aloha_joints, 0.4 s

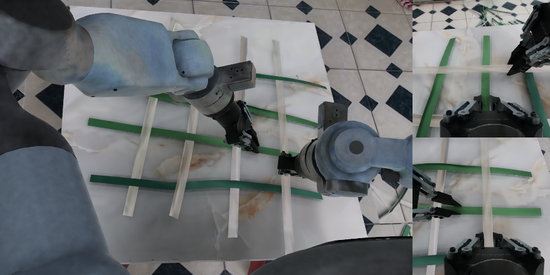R joints 2 41 -66 118 127 -1 74, 401 -159 17, 35 -6 -93, -17 -99 0, 17. L joints -25 -72 95 -74 -62 5 33, 459 -109 10, -11 -62 -78, -99 17 0, 15. Camera -2 207 862, 48 -21 -85, -10 -98 19
[-0.442, -1.259, 1.651, -1.284, -1.086, 0.089, 0.574, 0.15, 0.042, 0.717, -1.151, 2.058, 2.220, -0.011, 1.295, 0.16]

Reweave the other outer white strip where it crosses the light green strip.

[-0.444, -1.256, 1.652, -1.287, -1.088, 0.093, 0.575, 0.06, 0.074, 0.516, -1.200, 2.103, 2.111, -0.254, 1.069, 0.00]
